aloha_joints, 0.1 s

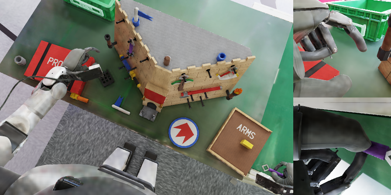R joints -14 -54 34 -45 47 -2 -26, 308 -571 -24, -26 0 -96, 96 -11 -26, 12, tips 97 104 120, 78 139 116, 44 105 59, 26 112 67, 5 111 69. L joints -9 23 -16 -76 -35 5 2, 462 303 95, 40 -45 -79, -91 -18 -36, 44, tips 47 -94 137, 37 -170 131, 12 -108 69, -7 -113 76, -29 -111 74. Camera 183 -33 974, 22 9 -97, 36 -93 0
[-0.157, 0.409, -0.279, -1.332, -0.619, 0.079, 0.028, 0.47, 0.047, -0.094, 0.137, 0.037, -0.170, 0.131, 0.012, -0.108, 0.069, -0.007, -0.113, 0.076, -0.029, -0.111, 0.074, -0.241, -0.949, 0.597, -0.792, 0.826, -0.041, -0.458, 0.12, 0.097, 0.104, 0.120, 0.078, 0.139, 0.116, 0.044, 0.105, 0.059, 0.026, 0.112, 0.067, 0.005, 0.111, 0.069]

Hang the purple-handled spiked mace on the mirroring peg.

[-0.146, 0.496, -0.381, -1.433, -0.784, -0.004, 0.096, 0.60, 0.047, -0.091, 0.137, 0.037, -0.175, 0.131, 0.012, -0.108, 0.069, -0.007, -0.113, 0.076, -0.029, -0.111, 0.074, -0.228, -0.963, 0.592, -0.817, 0.820, -0.033, -0.450, 0.00, 0.097, 0.104, 0.120, 0.078, 0.139, 0.116, 0.044, 0.105, 0.059, 0.026, 0.112, 0.067, 0.005, 0.111, 0.069]
